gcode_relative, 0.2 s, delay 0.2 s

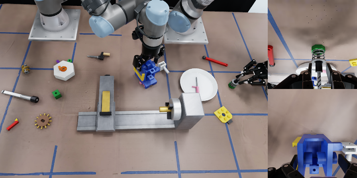R 347 127 83, 0 0 -100, -50 87 0, 87. L 398 571 59, 3 -70 -71, 100 4 0, 32. Camera 869 17 792, -49 6 -87, 2 100 5

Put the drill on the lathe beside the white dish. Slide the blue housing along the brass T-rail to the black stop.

T1 G91 G1 X0.2 Y0.0 Z-2.0
T2 G91 G1 X0.0 Y0.0 Z0.0 A0.0 B0.0 C0.3 S0.3
